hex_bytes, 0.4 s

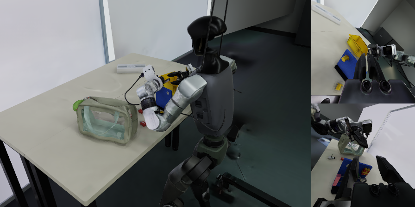R 76 603 1234, -82 -18 -54, -40 -50 77, 38. L 33 578 1195, 32 20 93, 79 -60 -15, 2. Camera 760, 0 52 86, 100 0 0

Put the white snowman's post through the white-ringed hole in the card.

8008008008008008008D066B72D64593463F940F3B
